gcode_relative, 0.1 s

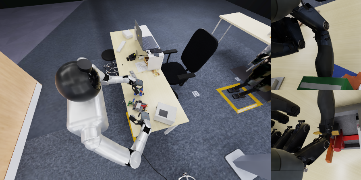R 322 -159 71, -31 13 -94, 40 92 0, 38, tips 22 90 51, 6 152 133, -22 87 78, -43 102 82, -63 120 75. L 444 155 93, -2 -7 -100, -99 15 0, 18, tips 20 -60 63, 14 -129 133, -18 -101 59, -38 -117 63, -56 -130 67. Camera 177 -462 1081, 19 52 -83, 94 -34 0

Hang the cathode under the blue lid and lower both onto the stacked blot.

T1 G91 G1 X0.0 Y0.0 Z0.0 A0.0 B0.0 C0.0 S39.6
T2 G91 G1 X-2.3 Y-5.3 Z1.6 A0.3 B0.1 C-0.5 S0.0
